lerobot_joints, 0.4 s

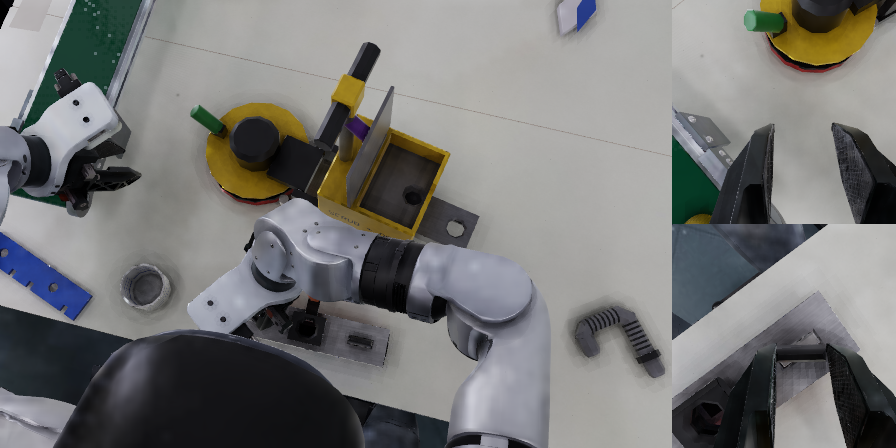R joints -79 -14 87 7 14 23 60, 159 77 56, -33 24 -91, 59 81 0, 26. L joints -14 62 8 -12 -13 57 -64, 277 244 129, 42 -39 -82, -67 -74 1, 32. Camera 83 -36 761, 27 7 -96, 24 -97 0
{"right_j1.pos": -79.4, "right_j2.pos": -14.0, "right_j3.pos": 86.9, "right_j4.pos": 6.6, "right_j5.pos": 14.5, "right_j6.pos": 23.0, "right_j7.pos": 60.4, "right_grip.pos": 31, "left_j1.pos": -14.4, "left_j2.pos": 62.0, "left_j3.pos": 8.0, "left_j4.pos": -12.4, "left_j5.pos": -13.1, "left_j6.pos": 57.1, "left_j7.pos": -64.5, "left_grip.pos": 39}

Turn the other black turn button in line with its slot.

{"right_j1.pos": -86.4, "right_j2.pos": -5.3, "right_j3.pos": 92.6, "right_j4.pos": 20.0, "right_j5.pos": 5.7, "right_j6.pos": -2.9, "right_j7.pos": 69.6, "right_grip.pos": 19, "left_j1.pos": -14.4, "left_j2.pos": 62.0, "left_j3.pos": 8.0, "left_j4.pos": -12.4, "left_j5.pos": -13.1, "left_j6.pos": 57.2, "left_j7.pos": -64.5, "left_grip.pos": 37}
